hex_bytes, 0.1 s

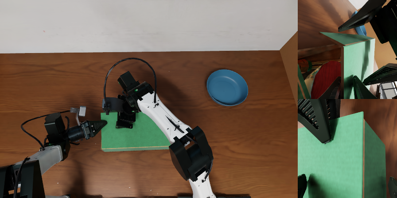R -119 782 266, -53 84 -11, -4 10 99, 90. L -179 783 239, 87 23 43, 39 -86 -34, 13. Camera 896, 1 91 41, 100 -1 0

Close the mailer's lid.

7ED7E48138008008000587FE800809800800800E67
